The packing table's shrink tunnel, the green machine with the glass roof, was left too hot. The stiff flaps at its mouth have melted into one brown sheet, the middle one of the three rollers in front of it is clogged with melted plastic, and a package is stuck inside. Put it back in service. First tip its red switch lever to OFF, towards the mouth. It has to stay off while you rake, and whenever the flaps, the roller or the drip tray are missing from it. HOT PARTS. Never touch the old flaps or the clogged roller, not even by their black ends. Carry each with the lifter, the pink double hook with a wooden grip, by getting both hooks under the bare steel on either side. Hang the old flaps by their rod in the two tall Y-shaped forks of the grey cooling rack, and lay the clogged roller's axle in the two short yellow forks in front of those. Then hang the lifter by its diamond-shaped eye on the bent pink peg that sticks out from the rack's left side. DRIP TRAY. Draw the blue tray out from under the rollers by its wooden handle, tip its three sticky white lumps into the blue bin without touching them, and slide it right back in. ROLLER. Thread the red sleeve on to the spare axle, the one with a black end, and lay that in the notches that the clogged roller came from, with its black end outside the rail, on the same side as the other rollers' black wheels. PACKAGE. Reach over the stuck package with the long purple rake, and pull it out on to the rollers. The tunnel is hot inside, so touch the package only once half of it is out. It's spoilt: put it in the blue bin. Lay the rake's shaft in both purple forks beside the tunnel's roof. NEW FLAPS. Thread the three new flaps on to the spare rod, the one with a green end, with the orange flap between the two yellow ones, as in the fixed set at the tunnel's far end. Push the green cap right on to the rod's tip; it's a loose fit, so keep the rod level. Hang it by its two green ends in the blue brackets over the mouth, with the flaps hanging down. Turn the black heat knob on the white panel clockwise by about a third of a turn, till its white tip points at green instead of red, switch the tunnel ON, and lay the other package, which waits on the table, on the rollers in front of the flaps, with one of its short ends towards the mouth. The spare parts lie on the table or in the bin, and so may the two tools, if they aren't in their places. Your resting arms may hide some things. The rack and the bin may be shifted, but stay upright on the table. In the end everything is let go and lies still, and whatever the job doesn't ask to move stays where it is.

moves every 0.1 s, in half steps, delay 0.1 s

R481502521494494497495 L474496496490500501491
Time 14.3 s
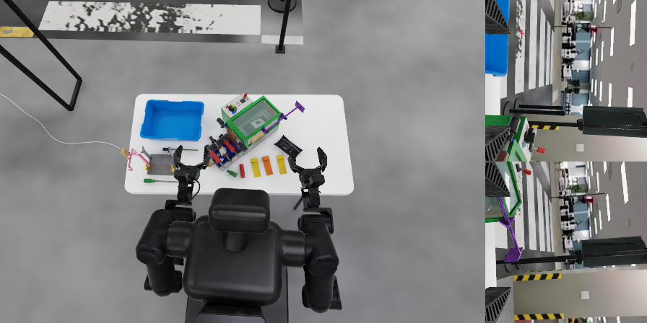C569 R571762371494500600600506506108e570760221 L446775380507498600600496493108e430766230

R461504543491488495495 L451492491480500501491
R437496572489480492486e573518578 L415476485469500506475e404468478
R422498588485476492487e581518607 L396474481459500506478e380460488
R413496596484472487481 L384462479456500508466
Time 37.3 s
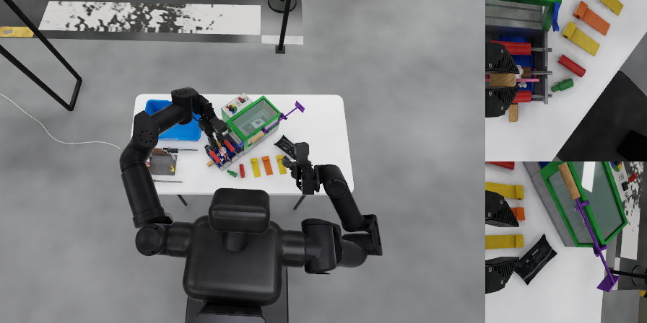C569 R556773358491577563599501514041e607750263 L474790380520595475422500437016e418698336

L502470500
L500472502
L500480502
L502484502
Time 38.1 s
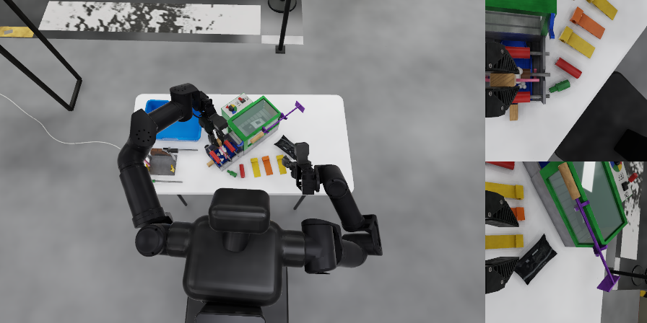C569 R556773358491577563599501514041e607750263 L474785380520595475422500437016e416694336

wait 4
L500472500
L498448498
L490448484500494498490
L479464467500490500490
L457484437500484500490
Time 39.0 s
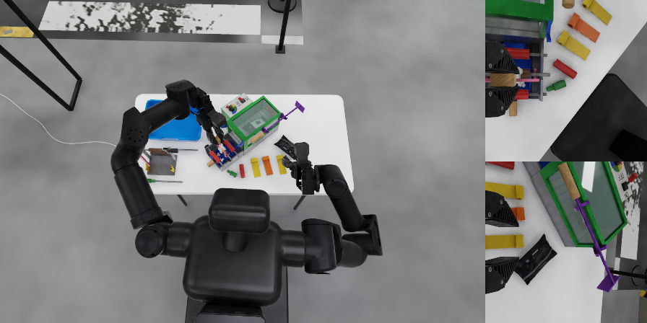C569 R556773358491577563599501514041e607750263 L472776377521595476425500433016e409689332

L447496419500480500490
L439502406498478502490
L443502405498478502490
L441500408500478500490
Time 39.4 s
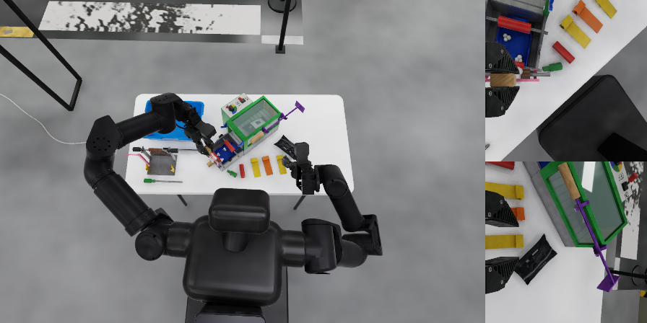C569 R556773358491577563599501514041e607750263 L461775361525595480438500422016e391684319

L441502408500478500490
L431502419500476500490
L423502430500474500490
L411500459500470500490
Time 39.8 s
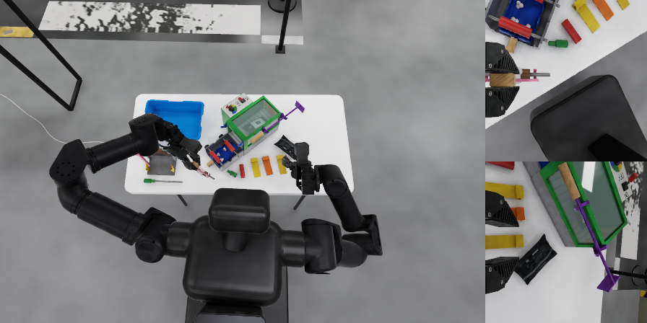C569 R556773358491577563599501514041e607750263 L446776345527595485453499412016e374689298

L408500478500472498490
L404500508500472498490
L406502521500474498490
L402502534502474498490
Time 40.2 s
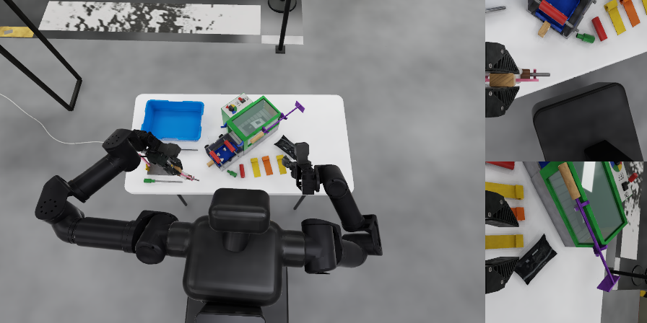C569 R556773358491577563599501514041e607750263 L429776343530595489469499405016e365702281

L402500534500474498490
L400500536500474500490
L398500535500474500490
L410510535500478500490
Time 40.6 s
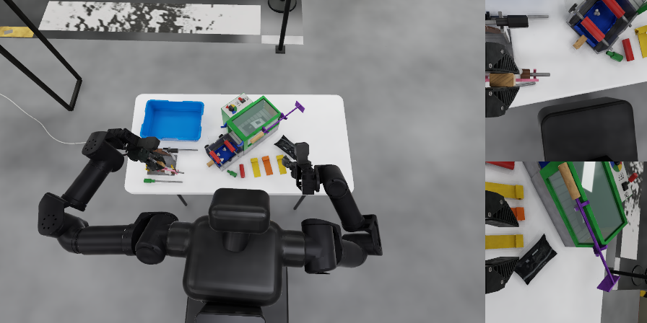C569 R556773358491577563599501514041e607750263 L407776351532595495488499401016e365710274

L422518537502482502490
L449530533500492502490
L465538529
L480528513
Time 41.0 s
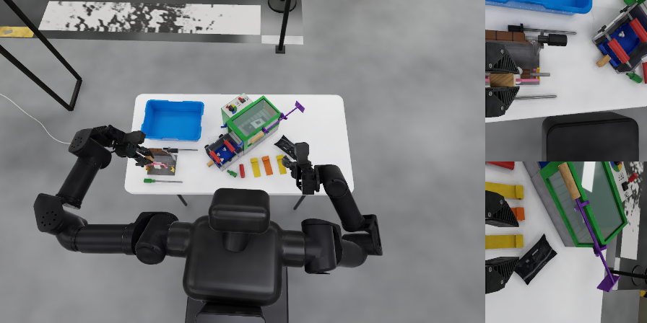C569 R556773358491577563599501514041e607750263 L396780358533595499495501400016e365708276

L488514500
L498504498
hold
hold
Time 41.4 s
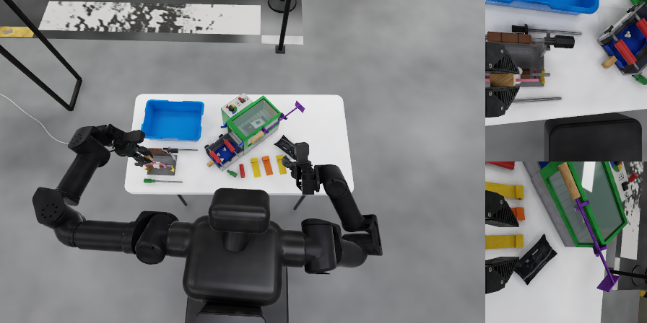C569 R556773358491577563599501514041e607750263 L395782359532595498495500400016e365705279

L498504498
hold
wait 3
L500514498
L498528498
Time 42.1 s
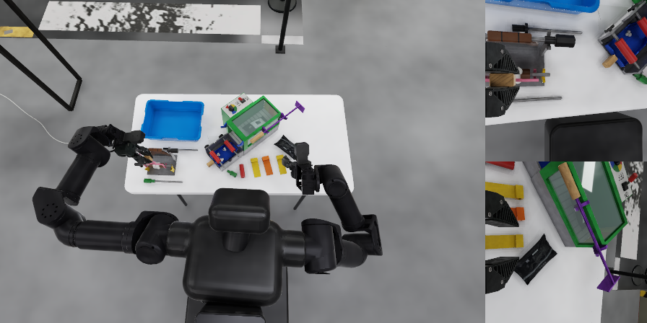C569 R556773358491577563599501514041e607750263 L394783359532595498495500400016e365704279

L499534496
L499532496
L499530496
L499530496
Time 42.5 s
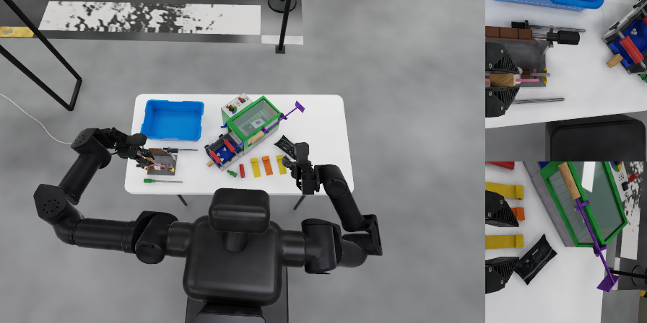C569 R556773358491577563599501514041e607750263 L394789358532595498495500400016e365703281

L498528498
L498524498
L499518496
L499512496
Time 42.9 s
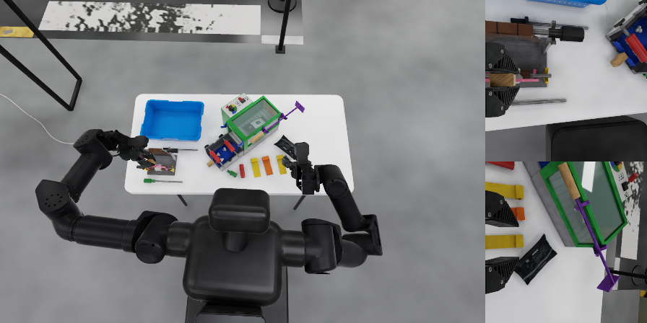C569 R556773358491577563599501514041e607750263 L394794358532595498495500400016e366702283

L500506498
hold
hold
hold
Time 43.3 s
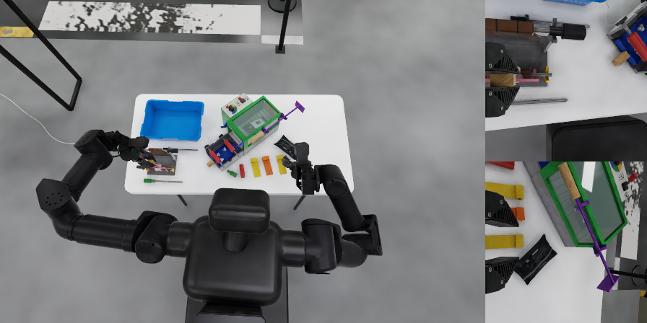C569 R556773358491577563599501514041e607750263 L394794358532595498495500400016e366703282

L498498471
L498494443
L496482447503488496490
L487468466505478497490
L458452468504456499490
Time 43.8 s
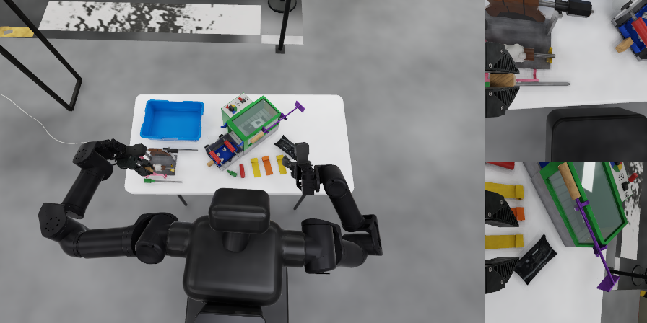C569 R556773358491577563599501514041e607750263 L391793347531595499503498400016e366717265

L439444463504442501490
L427446475504432501490
L423454487502430500490
L419470502502430500490
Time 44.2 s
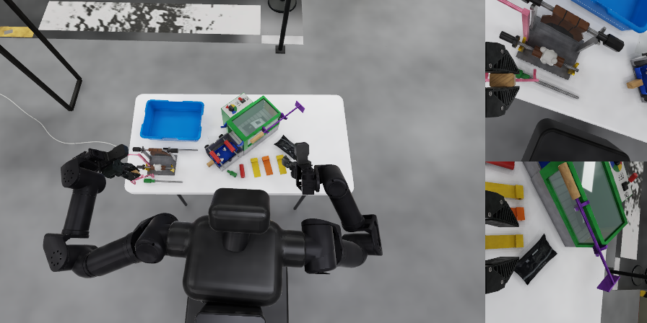C569 R556773358491577563599501514041e607750263 L377783342528595514547499412016e370726251

L419482516502430500490
L419490527502428500490e497496510
L420490533502428500490e493496523
L431494544500432502490
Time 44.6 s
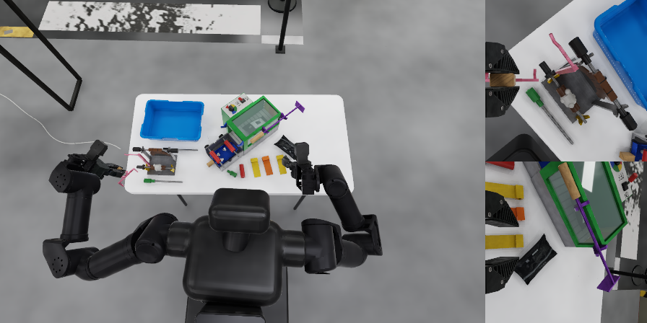C569 R556773358491577563599501514041e607750263 L360781346517595526585500447016e370727252

L443498560500434500490
L474504583502446500490
L495506600502456500490
L512506595500470498490
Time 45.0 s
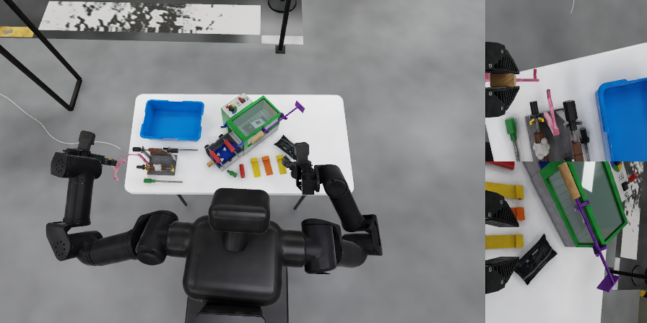C569 R556773358491577563599501514041e607750263 L353783360504595530599501486016e369727266

L512502585502476498490
L503498547502486500490
L497494520500492502490e495480518
L497496504
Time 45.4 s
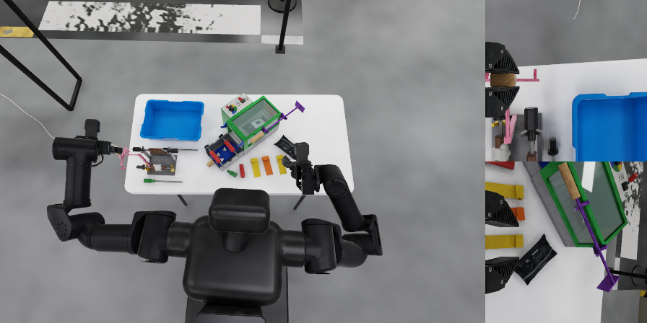C569 R556773358491577563599501514041e607750263 L354784371501595531600500495016e369724277

hold
hold
hold
L512498498
L527496494
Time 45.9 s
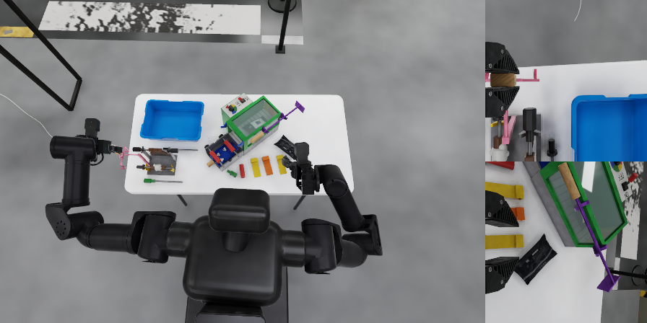C569 R556773358491577563599501514041e607750263 L356784371501595531600500496016e368722278

L527496494
L527498498
L524502500
L520506499
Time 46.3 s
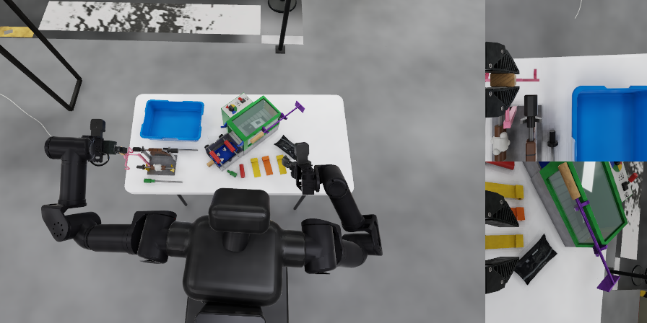C569 R556773358491577563599501514041e607750263 L361783370501595531600500496016e368721277

L510510499
L506514499
L502512500e494484489
L504510499e492476487
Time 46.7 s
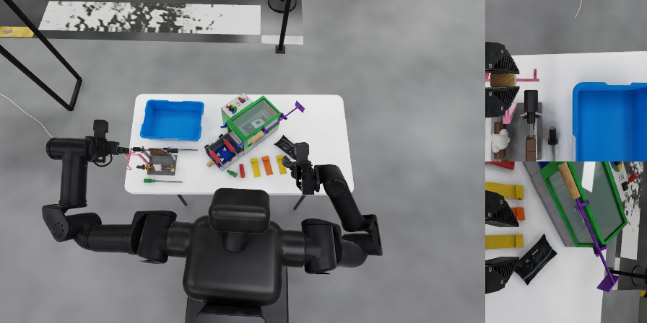C569 R556773358491577563599501514041e607750263 L363785370501595531600500496016e368721276

L494506497500498500529
L496504497500498500529
L500500502502500500526
L502502500500500498512
